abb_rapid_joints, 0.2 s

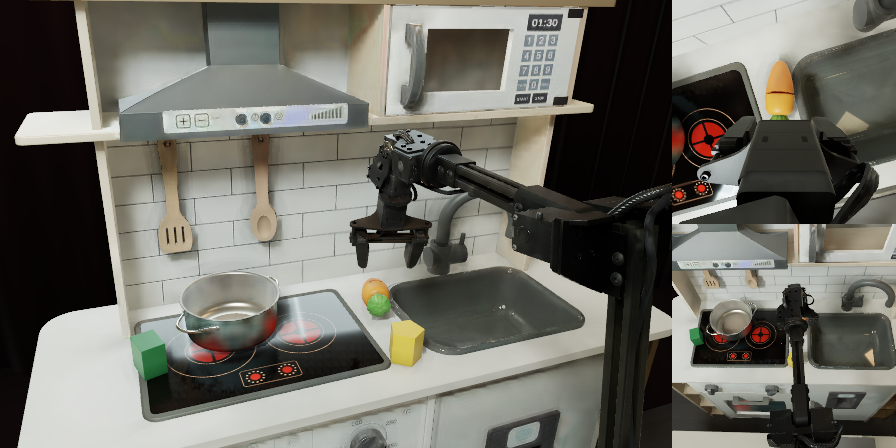R joints 0 10 -9 -5 74 21, 378 -12 92, 25 -8 -96, -34 -94 -1, 50. Camera -182 318 407, 84 -39 -39, -41 -91 2
MoveAbsJ [0.5,9.7,-8.7,-5.5,74.3,21.2], vmax, fine, tool0;
g_MoveTo 49.8;

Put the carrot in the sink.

MoveAbsJ [0.8,12.5,-10.4,-6.1,74.4,22.5], vmax, fine, tool0;
